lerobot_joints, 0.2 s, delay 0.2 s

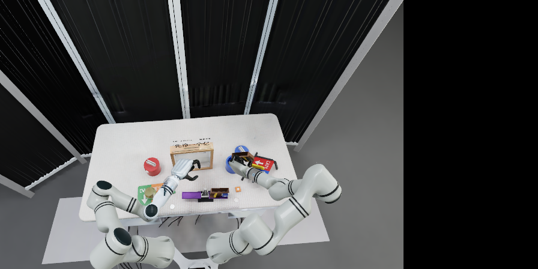R joints 44 -39 5 -120 -78 31 -111, 411 -289 191, 67 -58 -46, 27 77 -58, 7, tips -13 100 102, -31 110 130, -29 87 77, -41 86 60, -60 81 54. L joints -56 -95 -19 -122 40 76 47, 349 -42 191, -10 -82 -56, 89 -33 32, 34, tips 18 93 114, 42 121 139, 36 84 80, 49 85 63, 64 81 53. Camera -121 -46 1233, 55 -2 -83, -6 -100 -1
{"right_j1.pos": 44.1, "right_j2.pos": -39.1, "right_j3.pos": 5.4, "right_j4.pos": -120.0, "right_j5.pos": -77.9, "right_j6.pos": 30.5, "right_j7.pos": -111.1, "right_grip.pos": 6, "right_thumb_x.pos": -13.3, "right_thumb_y.pos": 100.4, "right_thumb_z.pos": 101.7, "right_index_x.pos": -31.1, "right_index_y.pos": 109.9, "right_index_z.pos": 130.0, "right_middle_x.pos": -28.6, "right_middle_y.pos": 86.8, "right_middle_z.pos": 77.4, "right_ring_x.pos": -40.9, "right_ring_y.pos": 85.9, "right_ring_z.pos": 60.0, "right_little_x.pos": -59.8, "right_little_y.pos": 80.7, "right_little_z.pos": 54.4, "left_j1.pos": -55.9, "left_j2.pos": -95.3, "left_j3.pos": -19.4, "left_j4.pos": -121.9, "left_j5.pos": 39.6, "left_j6.pos": 76.2, "left_j7.pos": 47.0, "left_grip.pos": 33, "left_thumb_x.pos": 17.5, "left_thumb_y.pos": 92.6, "left_thumb_z.pos": 114.1, "left_index_x.pos": 42.1, "left_index_y.pos": 120.6, "left_index_z.pos": 139.1, "left_middle_x.pos": 35.5, "left_middle_y.pos": 84.2, "left_middle_z.pos": 80.4, "left_ring_x.pos": 48.5, "left_ring_y.pos": 85.3, "left_ring_z.pos": 63.3, "left_little_x.pos": 64.3, "left_little_y.pos": 81.2, "left_little_z.pos": 53.4}

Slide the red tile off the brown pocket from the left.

{"right_j1.pos": 43.5, "right_j2.pos": -34.1, "right_j3.pos": 4.4, "right_j4.pos": -113.2, "right_j5.pos": -109.0, "right_j6.pos": 38.7, "right_j7.pos": -66.7, "right_grip.pos": 0, "right_thumb_x.pos": -13.4, "right_thumb_y.pos": 100.2, "right_thumb_z.pos": 102.0, "right_index_x.pos": -31.1, "right_index_y.pos": 109.8, "right_index_z.pos": 130.0, "right_middle_x.pos": -28.6, "right_middle_y.pos": 86.8, "right_middle_z.pos": 77.4, "right_ring_x.pos": -40.9, "right_ring_y.pos": 85.9, "right_ring_z.pos": 60.0, "right_little_x.pos": -59.9, "right_little_y.pos": 80.7, "right_little_z.pos": 54.5, "left_j1.pos": -56.5, "left_j2.pos": -94.8, "left_j3.pos": -20.1, "left_j4.pos": -121.8, "left_j5.pos": 38.1, "left_j6.pos": 75.6, "left_j7.pos": 47.2, "left_grip.pos": 39, "left_thumb_x.pos": 17.5, "left_thumb_y.pos": 92.8, "left_thumb_z.pos": 113.9, "left_index_x.pos": 42.1, "left_index_y.pos": 120.3, "left_index_z.pos": 139.0, "left_middle_x.pos": 35.5, "left_middle_y.pos": 84.2, "left_middle_z.pos": 80.4, "left_ring_x.pos": 48.5, "left_ring_y.pos": 85.3, "left_ring_z.pos": 63.3, "left_little_x.pos": 64.2, "left_little_y.pos": 81.2, "left_little_z.pos": 53.3}
